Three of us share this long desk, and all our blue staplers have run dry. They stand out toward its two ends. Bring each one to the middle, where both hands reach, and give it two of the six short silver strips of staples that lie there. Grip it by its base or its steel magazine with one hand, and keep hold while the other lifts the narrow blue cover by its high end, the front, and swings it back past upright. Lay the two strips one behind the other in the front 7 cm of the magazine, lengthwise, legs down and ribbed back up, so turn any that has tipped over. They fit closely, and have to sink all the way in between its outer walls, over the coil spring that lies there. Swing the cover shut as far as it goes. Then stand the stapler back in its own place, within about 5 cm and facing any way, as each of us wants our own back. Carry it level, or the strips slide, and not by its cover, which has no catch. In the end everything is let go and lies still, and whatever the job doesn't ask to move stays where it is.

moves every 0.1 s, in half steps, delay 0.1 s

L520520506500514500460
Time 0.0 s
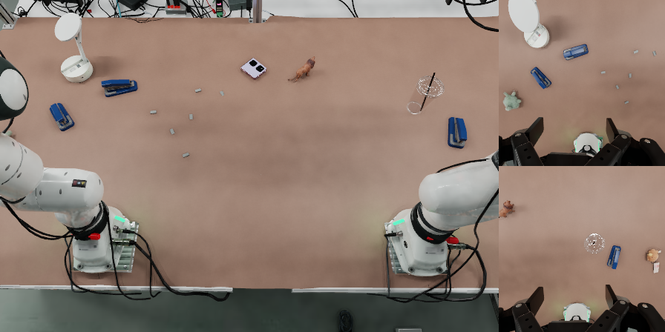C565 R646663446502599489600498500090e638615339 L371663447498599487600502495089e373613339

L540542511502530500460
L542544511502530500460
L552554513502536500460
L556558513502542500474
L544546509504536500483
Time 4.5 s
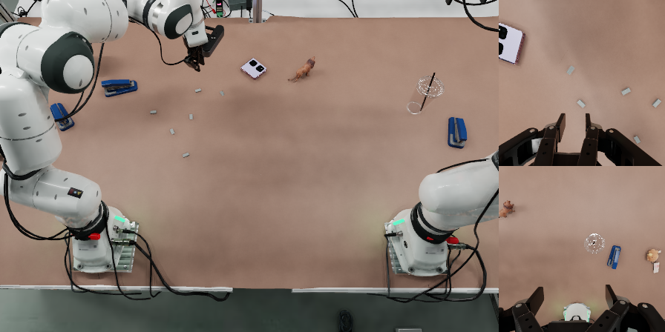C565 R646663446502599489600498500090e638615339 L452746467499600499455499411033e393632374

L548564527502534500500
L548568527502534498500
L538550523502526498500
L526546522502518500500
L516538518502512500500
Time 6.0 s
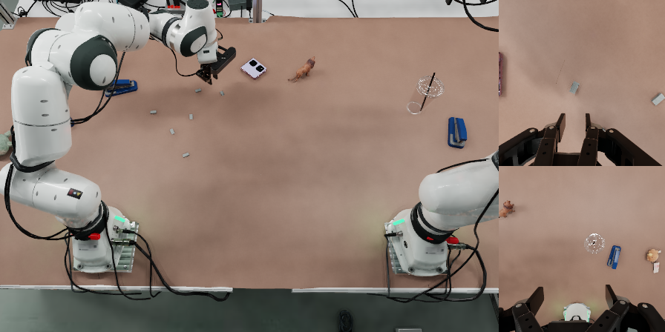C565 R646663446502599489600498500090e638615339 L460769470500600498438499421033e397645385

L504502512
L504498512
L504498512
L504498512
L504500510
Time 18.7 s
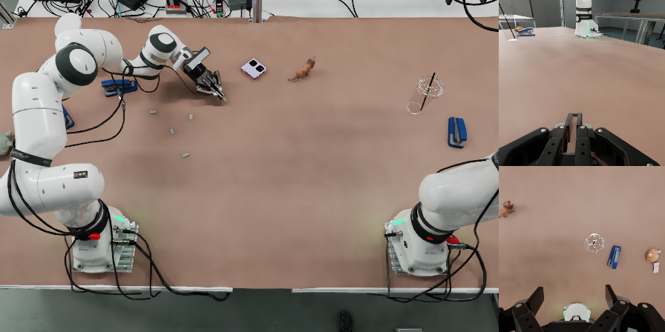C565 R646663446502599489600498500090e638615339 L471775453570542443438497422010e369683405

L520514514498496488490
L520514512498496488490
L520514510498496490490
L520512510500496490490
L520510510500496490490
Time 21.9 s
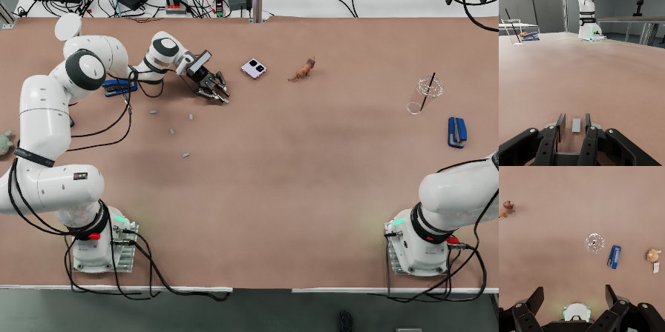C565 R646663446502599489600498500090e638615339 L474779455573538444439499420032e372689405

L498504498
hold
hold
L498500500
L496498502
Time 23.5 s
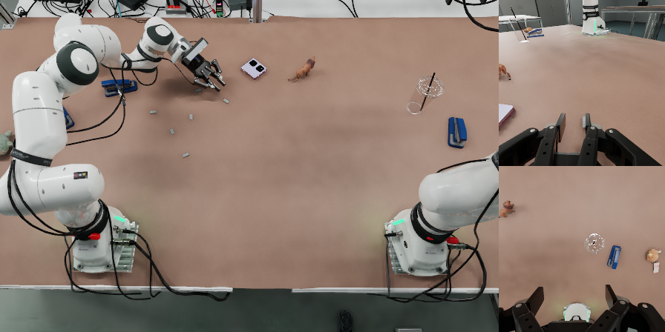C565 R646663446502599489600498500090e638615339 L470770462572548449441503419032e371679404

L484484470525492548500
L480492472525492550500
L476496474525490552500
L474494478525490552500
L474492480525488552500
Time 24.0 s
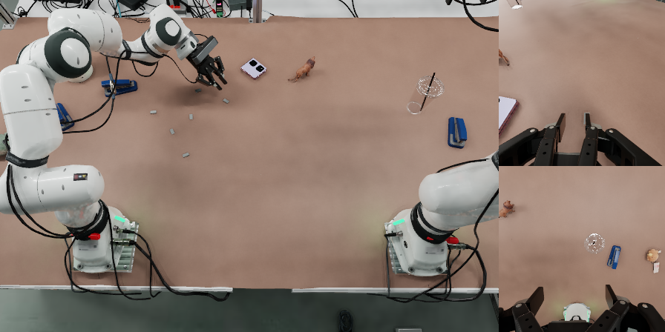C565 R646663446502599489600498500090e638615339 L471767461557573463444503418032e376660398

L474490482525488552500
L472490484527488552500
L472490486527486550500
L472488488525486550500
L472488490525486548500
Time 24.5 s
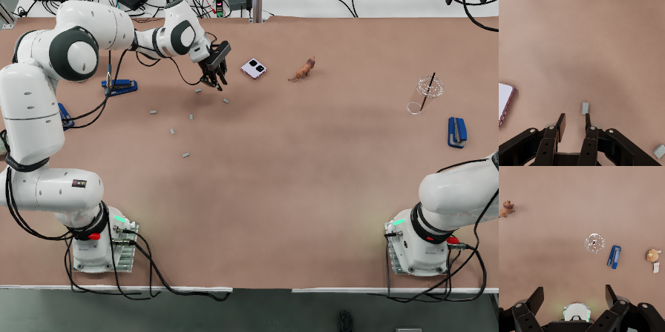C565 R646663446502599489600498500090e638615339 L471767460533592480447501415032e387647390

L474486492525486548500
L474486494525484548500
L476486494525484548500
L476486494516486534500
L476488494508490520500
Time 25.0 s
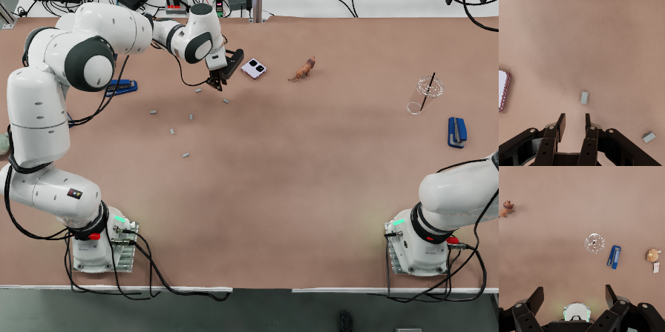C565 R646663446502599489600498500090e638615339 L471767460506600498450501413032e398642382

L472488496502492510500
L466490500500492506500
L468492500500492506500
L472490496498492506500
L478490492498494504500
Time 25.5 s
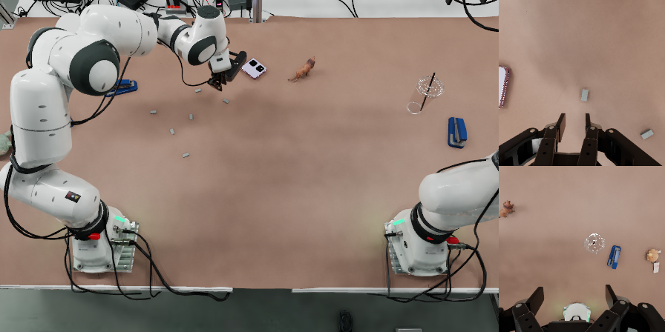C565 R646663446502599489600498500090e638615339 L469766460501600501452501412032e401641380

L486492492
L492496492
L498500494
hold
hold
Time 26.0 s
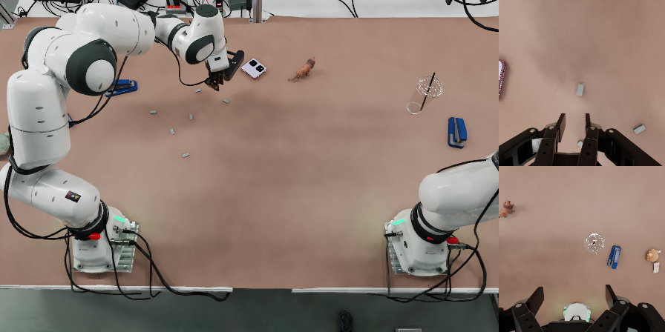C565 R646663446502599489600498500090e638615339 L467765459499600500454500411032e400640379

L504502502
L504502502
L504502502
L504502502
L504502502
L504502502
L504502502
L504502502
L504502502
L504502502
L504502504
L502502504
L502502504
L472496506500494500540
L444492511500488500540
L420488511500484500540
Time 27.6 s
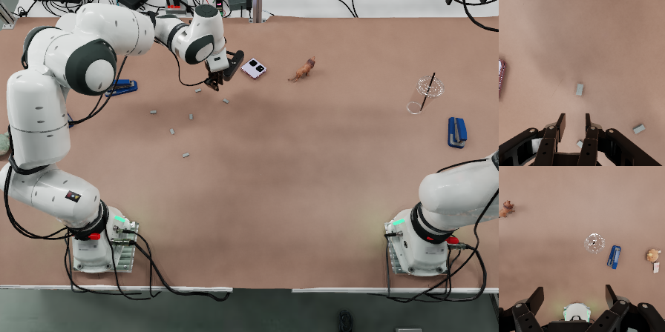C565 R646663446502599489600498500090e638615339 L466765460499600500455499411039e400639379

L404482505500480500535
L396476497500480500523
L400472491500480498510
L400470487500478498500
L402470487500478498500
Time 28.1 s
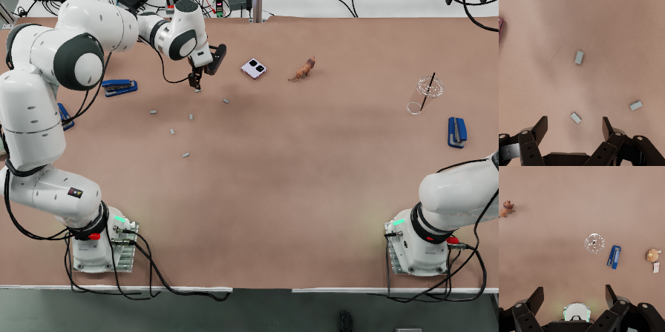C565 R646663446502599489600498500090e638615339 L449764464498600500464500407080e393636379

L404472487500478498500
L404474487500478498500
L404476487498476496500
L406478487498476496500
L404480489500478496500
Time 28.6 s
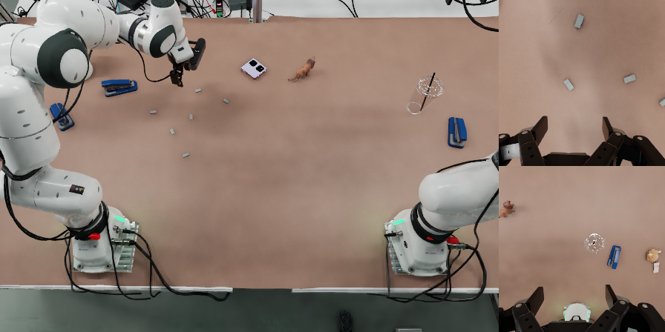C565 R646663446502599489600498500090e638615339 L431761466498600500476500403080e387631375

L404482491500478496500
L406484491500478496500
L406486491500480496500
L406488491500480496500
L410488491500480494500
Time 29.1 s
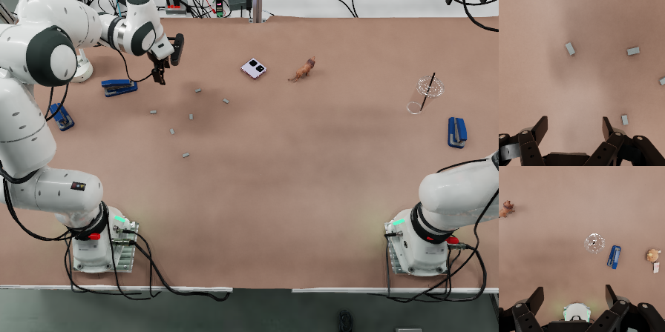C565 R646663446502599489600498500090e638615339 L413761468497600500489500401080e382629373

L408492493500480494500
L408494493500482494500
L410494495500482496500
L410496495500482496500
L410498495500482494500
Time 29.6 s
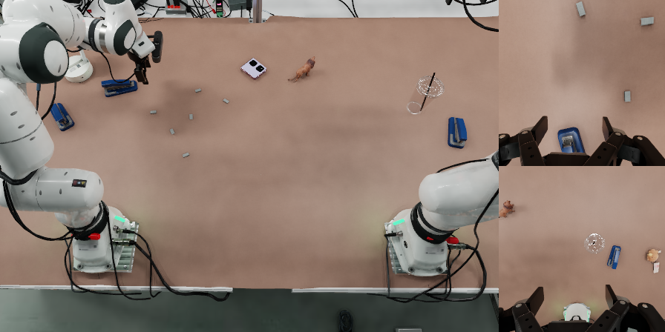C565 R646663446502599489600498500090e638615339 L394762469497600500502500400080e377628373

L414500495500482494500
L412504497502482494500
L412506499502482494500
L420508499502484494500
L442506499500488494500
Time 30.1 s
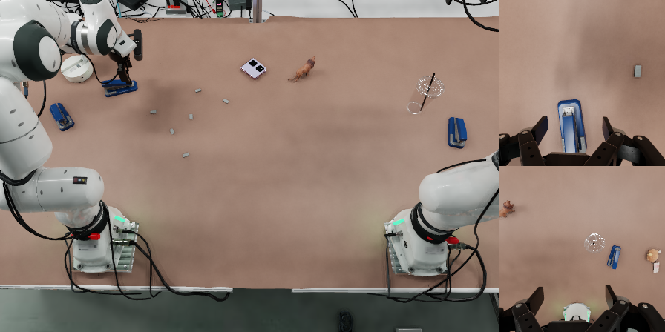C565 R646663446502599489600498500090e638615339 L376763470497600500514500401080e372628373

L454508501500490494500
L462508503500492494500
L466508504502492496500
L468506506502494496500
L472504508502494496500
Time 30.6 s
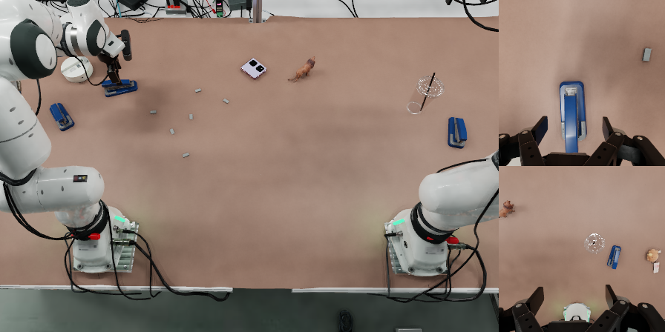C565 R646663446502599489600498500090e638615339 L367764470497600499521500402080e370628374

L476502508502494494500
L478502508502494494500
L480502508502496494500
L480502510500496496500
L482502510
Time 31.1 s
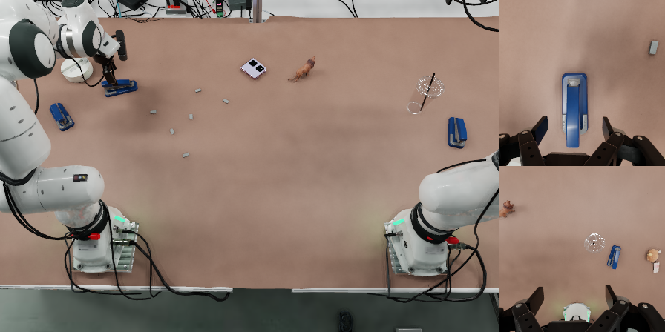C565 R646663446502599489600498500090e638615339 L362765470498600500524500403080e368629374

L488502510
L492500508
L496500506
L498498506
L498498506
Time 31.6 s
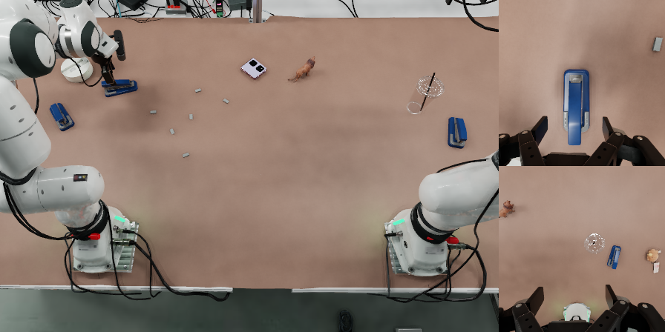C565 R646663446502599489600498500090e638615339 L361765471497600500525500403080e368629375

L498498506
L498498506
hold
hold
L504500498
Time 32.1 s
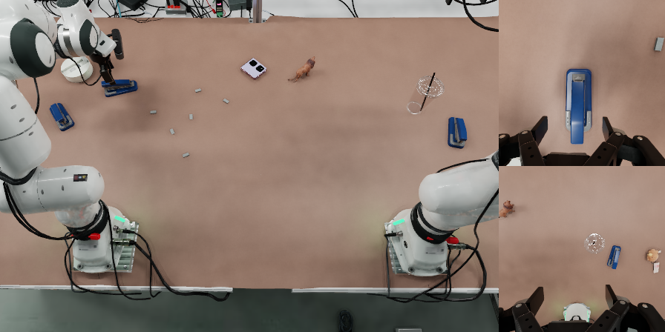C565 R646663446502599489600498500090e638615339 L360765472499600500525500403080e368630375

L504500498
hold
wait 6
L504518500
L508538502
L510556502
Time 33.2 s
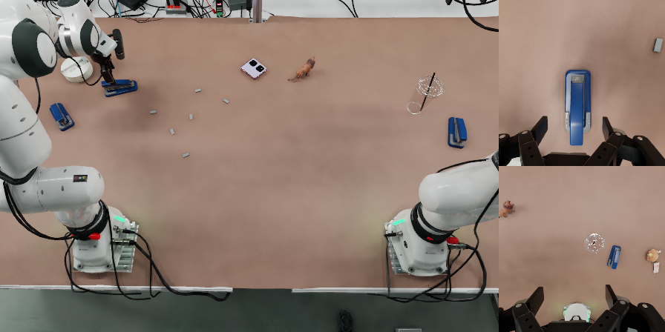C565 R646663446502599489600498500090e638615339 L360766471499600499525499403080e368630376

L510564506
L508550508
L504544510
L502534512
L502530510
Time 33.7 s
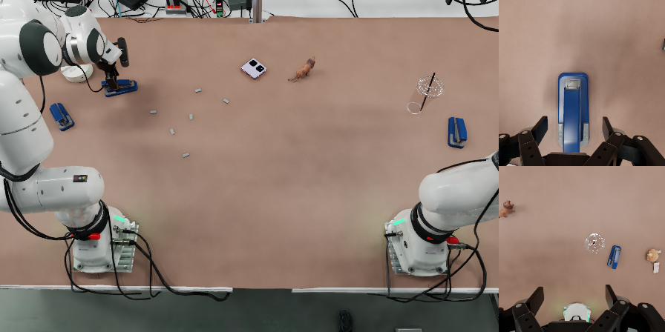C565 R646663446502599489600498500090e638615339 L362775471500600498525498403080e368634380

L502524510
L502522508
L502520508
L502520508
L502518508
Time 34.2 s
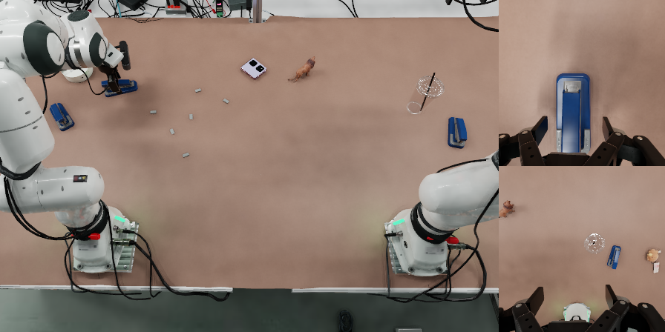C565 R646663446502599489600498500090e638615339 L362780471500600498525498403080e368636382

L502518508
L502518508
L502512508
L502508508
L502504508
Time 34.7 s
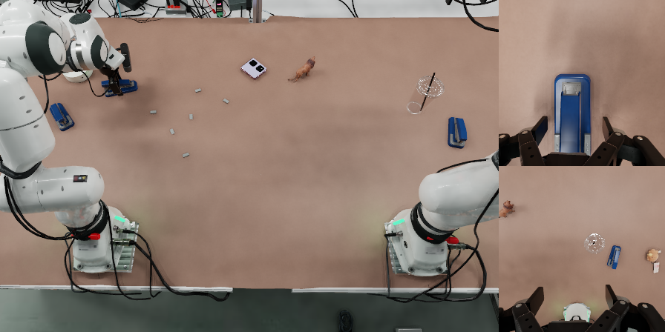C565 R646663446502599489600498500090e638615339 L362782471500600498525498403080e368638384

L502502508
L502502508
L502504506
L502504502
hold
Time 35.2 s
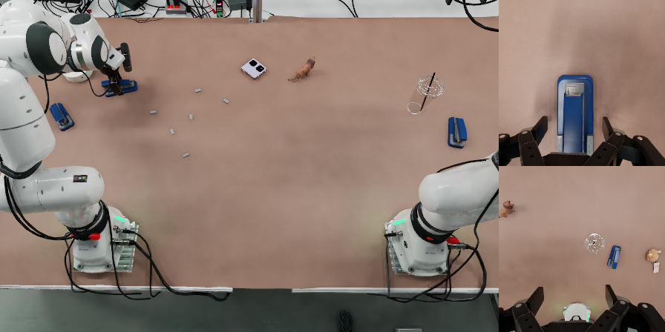C565 R646663446502599489600498500090e638615339 L362782472500600499525499403080e368638384

hold
hold
hold
hold
L500498498500500500460
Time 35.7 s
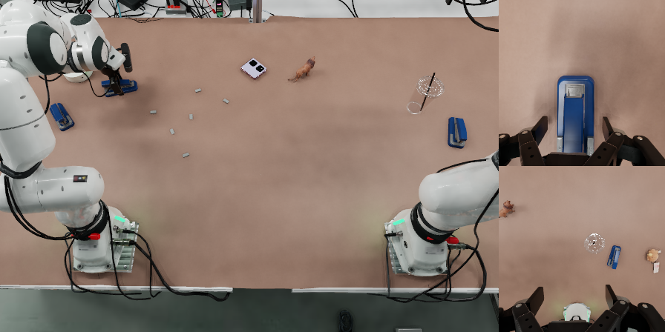C565 R646663446502599489600498500090e638615339 L362783472500600500525500403080e368638384

L500498498500502500460
L500498498500502500460
L498498498500502500460
L498498498500500500460
L498498498500500500460
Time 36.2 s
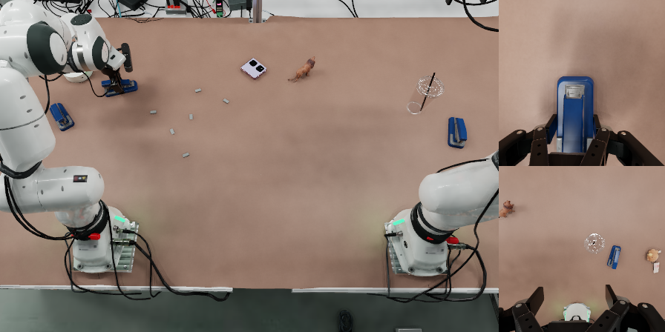C565 R646663446502599489600498500090e638615339 L362783472500600500525500403055e368638384

L498498498500500500460
hold
hold
hold
hold
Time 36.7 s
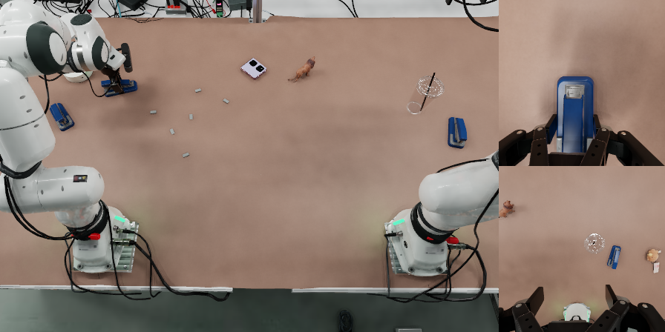C565 R646663446502599489600498500090e638615339 L362783472500600500525500403055e368638384

R478518490500484500491 L508476496500496500490
R458538481500470500491 L514452494500492500490
R456540481500470500491 L514450494500492500490
R448548471502464500500 L534438482500486500490
R445550461504458500500 L554432471498480500490
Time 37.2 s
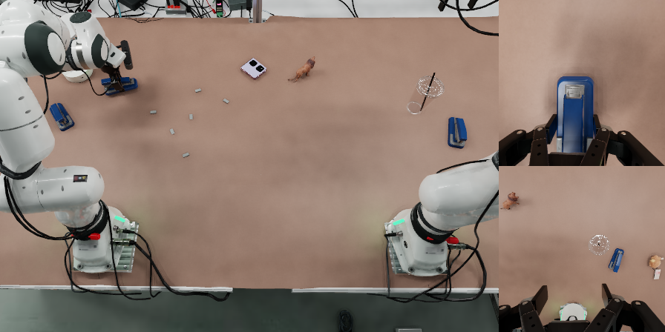C565 R640668446502599488599499510081e637615338 L363780473500600501529501404055e368637383

R459538463504464500500 L552442469498484500490
R461536459504466498500 L567456463498480500490
R463536461506466498500 L575470459498476500490
R461540463506462498500 L585480457498472500490
R474532468504472498500 L566486465498480500490
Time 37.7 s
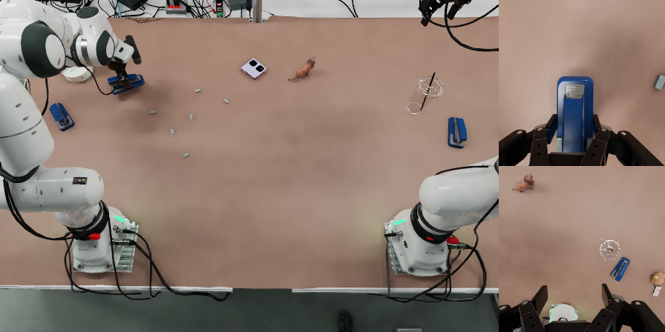C565 R631675442503599489595500531081e636614333 L374773469500600500542500409055e372632377

R474532468504472498500 L566486469500478500490
R472532468504468498500 L566484471500476502490
R466538468506464498500 L574484467502472502490
R474530470506472498500 L560484473502478502490
R472530468506472498500 L562484473502478502490
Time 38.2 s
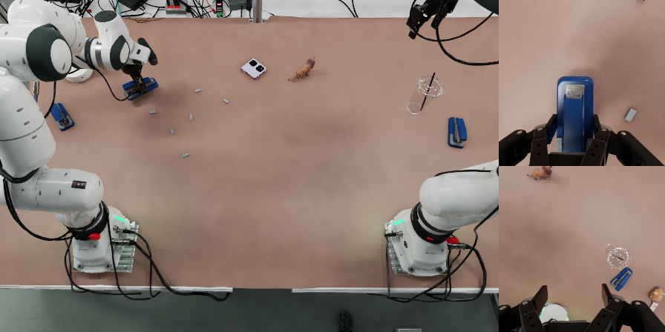C565 R623682438504599490588501548081e635613328 L389773463500600499555499417055e378630375

R472532468504468498500 L564482471502476502490
R466536466504464498500 L572482469502472502490
R474528472504472496500 L556484475502478502490
R474530470504472496500 L560484475502478502490
R472532470504468496500 L562484473502474502490
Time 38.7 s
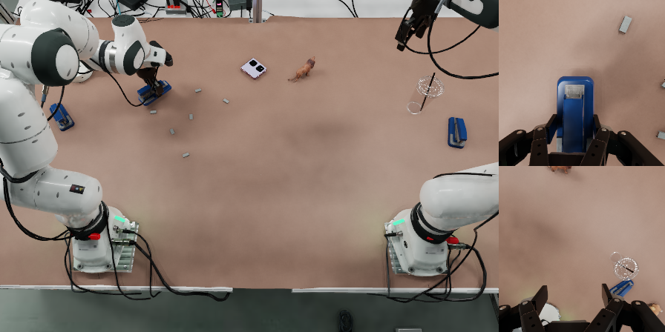C565 R616688435505599491578502562081e635613325 L404773458501600499568499426055e383628373

R468538468504464498500 L570484471502472502490
R478528472506472498500 L556484477502478502490
R476530472506470496500 L560484477504478502490
R474532472504468496500 L562484475504476502490
R468536468504464496500 L572484473502472502490
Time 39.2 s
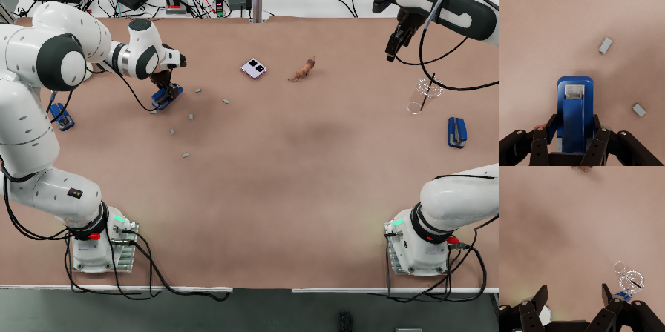C565 R609695432507599491566502575081e635613323 L417773453500600499579499438055e388628371

R478528474504472496500 L556484477502478502490
R478530474504470496500 L560484477502478502490
R476532472504468494500 L562484477502476502490
R470536470504464494500 L572484475502472502490
R478528474504472494500 L558484481502478502490
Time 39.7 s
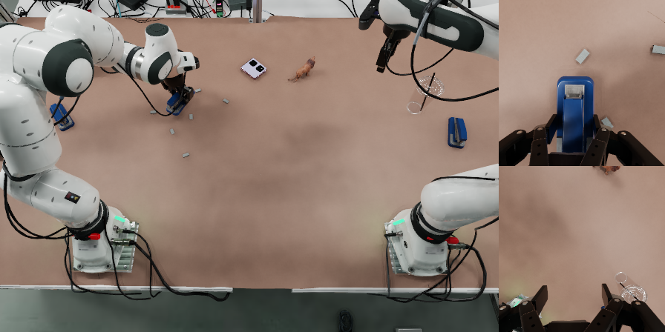C565 R602702428509599492552502586081e634613323 L431773448500600499588499452055e393628369

R476530474504470494500 L562484483502478502490
R476532476504468494500 L566486485502476502490
R470538474504464494500 L576486485502472502490
R478532478504472496500 L562486491500478502490
R476534478502470494500 L566490489500478502490
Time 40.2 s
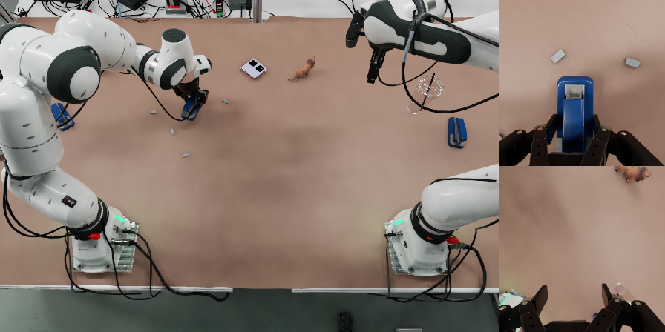C565 R595708424512599494536502593081e633613322 L444772442501600500594499467055e398628366

R474536480502468494500 L570494489500476504490
R468542480502464492500 L580496487500472504490
R474536486502472494500 L566500493498478504490
R470542486502472492500 L570502493498478504490
R468546488502468492500 L574502493498476504490
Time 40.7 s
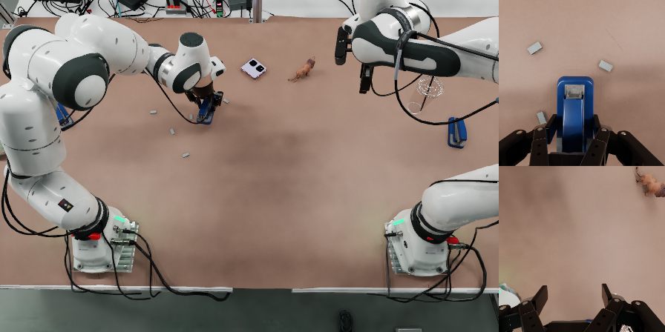C565 R589714420515599496519501598081e632613322 L458771437501600500598499482055e403629364

R462552487502464490500 L584502491500472502490
R470544490500472492500 L570502493500478502490
R468544488500472492500 L574502491500478502490
R468546490500468492500 L576502489498476504490
R462550489502464490500 L586502487498472504490
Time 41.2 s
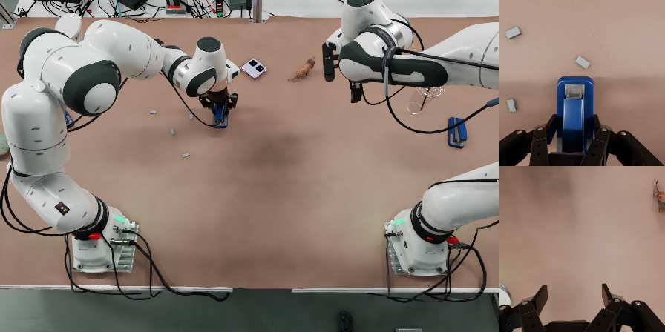C565 R582722417520598499503501600081e630613324 L471771433501600500600499498055e408631364

R470542490502472492500 L572502493498478504490
R468546486502472492500 L576502491500478502490
R468548488502468490500 L580504491500474502490
R464552487502464490500 L590502487500470502490
R470544488502472492500 L574502489498478502490
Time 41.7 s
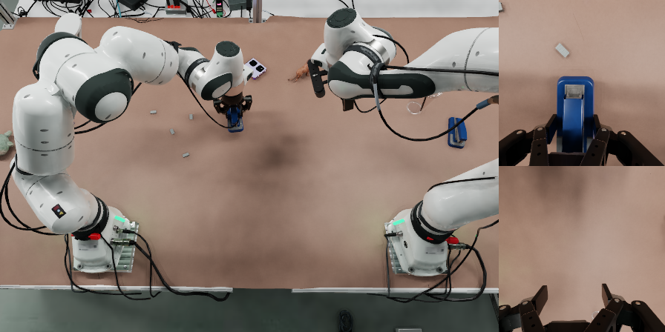C565 R575729414524597504485500599081e628614328 L484772428501600500599499514055e414634363

R464548487502470490500 L580506487498478502490
R462552487504466490500 L582510487498476502490
R458554485504464490500 L584512487498476502490
R452564479504460488500 L578528487498482502490
R446570477506458486500 L572542489498488500490
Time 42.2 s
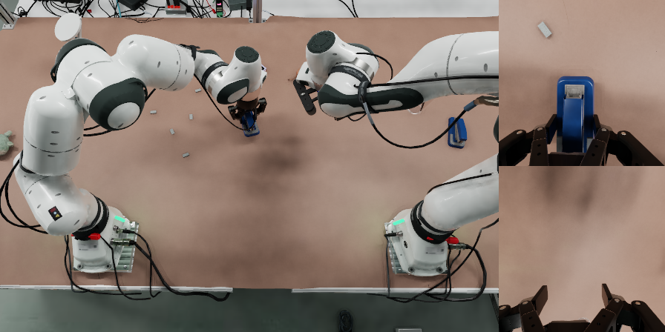C565 R568737411529595510466500594081e624615332 L497773424500600501596500528055e421639362

R454560481506464488500 L554542495498492500490
R450564479506464490500 L536536501
R448566481508462490500 L526528506
R456556485506468492500 L520516508
R450562479508466490500 L520510506
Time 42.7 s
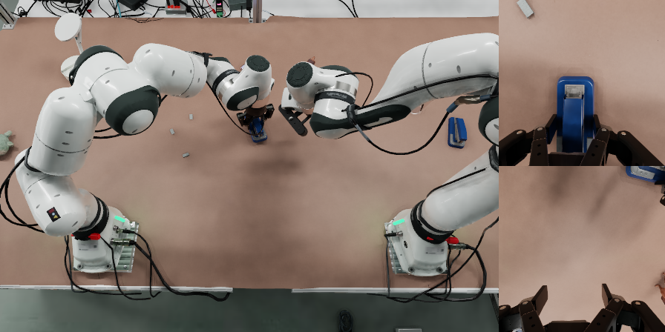C565 R559748408532592521444500583081e618617338 L503780422499600500595501532055e426645363

R446564479510462490500 L520508506
R452552483508470492500 L520506504
R446554483508466494500 L518508504
R438552487508460492500 L518508504
R430552489510454492500 L518508504
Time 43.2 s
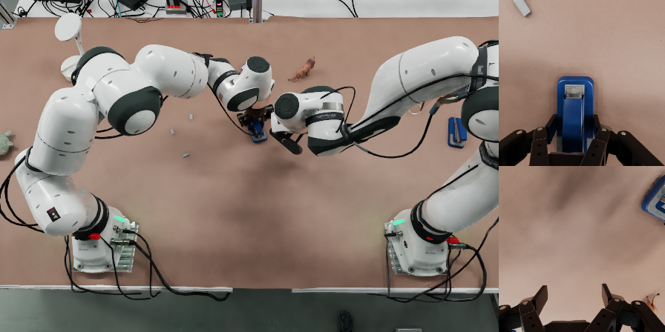C565 R551757404531589533427500568081e612621344 L503781423499600501595501532055e427646363

R426554487512450492500 L518508504
R424550487512450494500 L520508504
R426546489510450496500 L520508504
R428540493510450496500 L520508504
R430534497510448496500 L518508504
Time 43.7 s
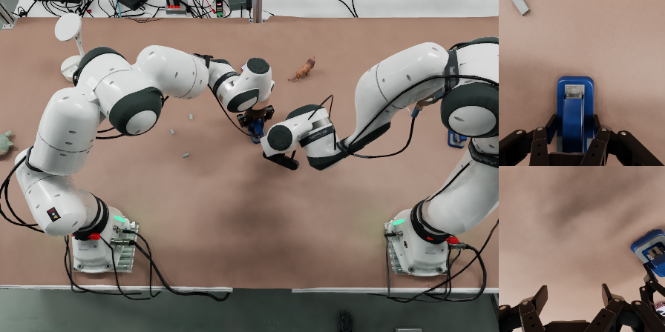C565 R539766402522584549409500541081e605625349 L503783423499600501595501532055e427647364

R432530499512448498500 L518506504498498498526
R432528499512448498500 L518502504498498498526
R434528499512448500500 L520498504498498498526
R434528497510448500500 L518498502498498498519
R434528497510448500500 L514470500498498498507
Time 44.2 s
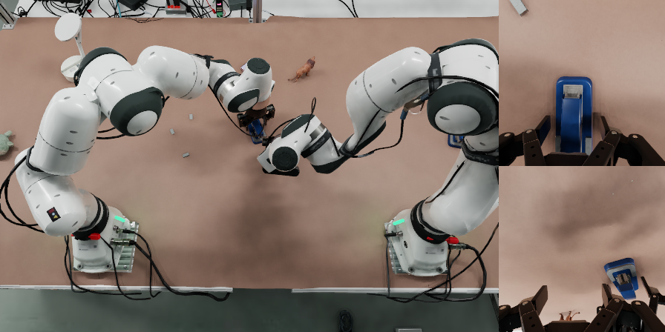C565 R527770402505580560400500507081e601629352 L504783423499600501595500532077e427647364

R434528497510448500500 L512444498
R434528497510448502500 L514424484486498496465
R438528495508452504500 L512416472478498494465
R452524495506464502500 L512430470478500494465
R470518494502480502500 L513452462470504490481
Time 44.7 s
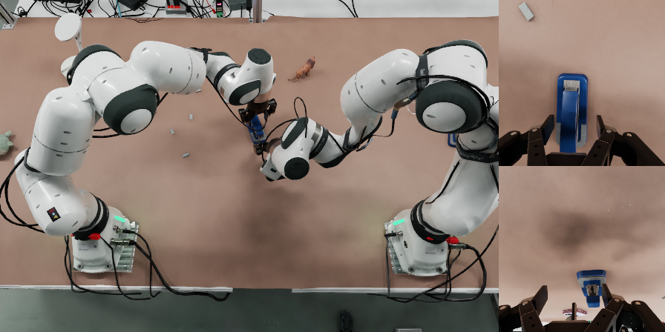C565 R516773402484575564403500475081e598632354 L505773423501600498594500534057e425644363

R482512492500490502500 L517474454464504489500
R486508492500494502500 L519488452462506487500
R490506492 L519494464472506488500
R492506494 L522496470476506490500
R492506494 L526498470476504490500
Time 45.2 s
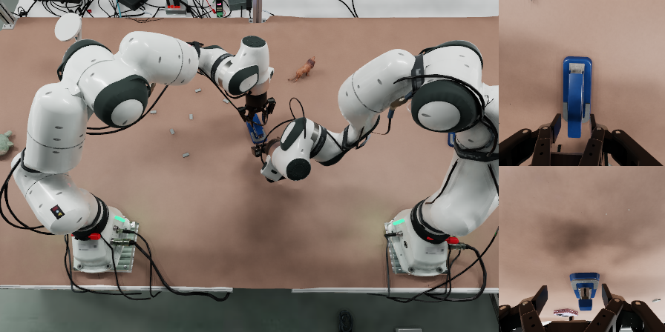C565 R513774402480574564405501470081e597633356 L505768417505598482594501534045e421641365

R494506496 L528498468476504490500
R496506496 L530498470476504488500
R498504498 L528500472476504488500
L528500472474504488500
L526502478480506490500
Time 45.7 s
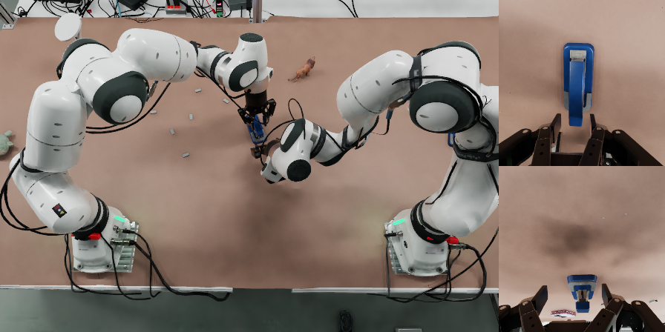C565 R513775401479574563405500468081e596633355 L506767413508596472594502534045e420642367

L526502484484506490500
L524502488488504492500
L524502486490504492500
L522502488490504492500
L522502488492504492500
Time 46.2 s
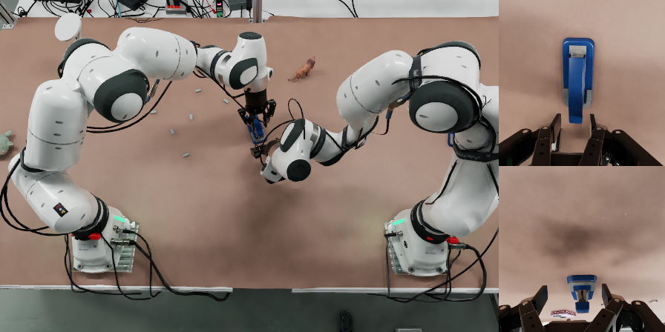C565 R513775401479574563405500468081e596633356 L507767412510594468594502534045e420643369

L518502492494504494500
L512504496
L508502498
L504500498
hold
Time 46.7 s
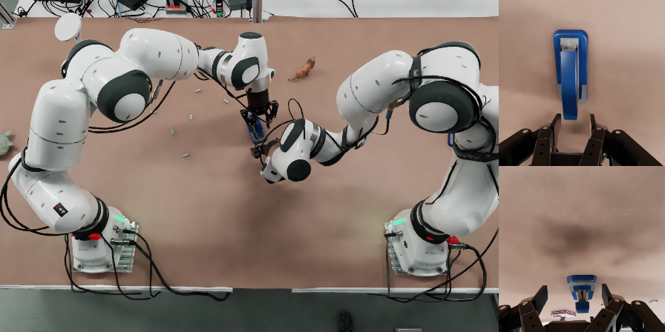C565 R513775401479574563405500468081e596633356 L509767411512593465595500532045e420645369

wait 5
L496498500
L496498500
L496498500
L496498500
L496498500
L496498500
L496498500
hold
hold
hold
hold
L496502498
hold
hold
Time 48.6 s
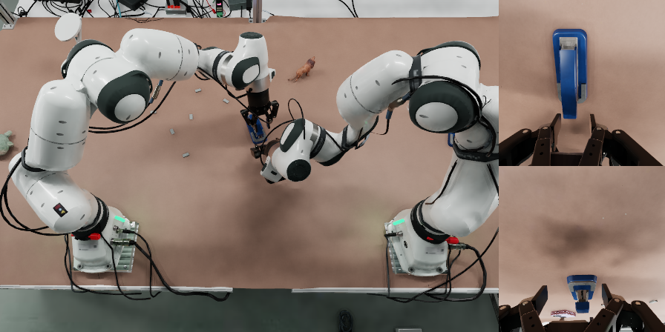C565 R513775401479574563405500468081e596633356 L509767411512593465595500532045e421645369

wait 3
R492504512
R484510524
R477516536
R471524542
R467534544498502498500
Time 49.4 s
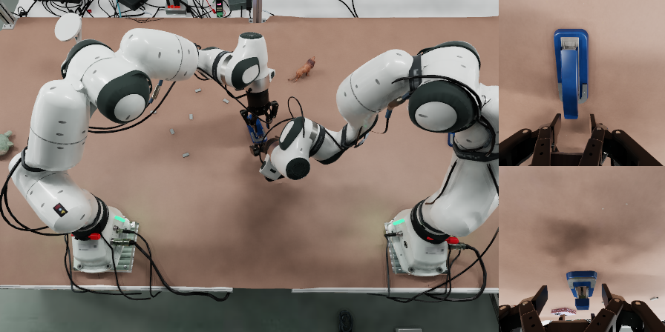C565 R511774404479574564405499469081e596634356 L509767411512593465595500532045e421644369

R465538543
R470536532
R476534524 L496508498
R484530518 L492516496
R488526516 L488520494498502500500
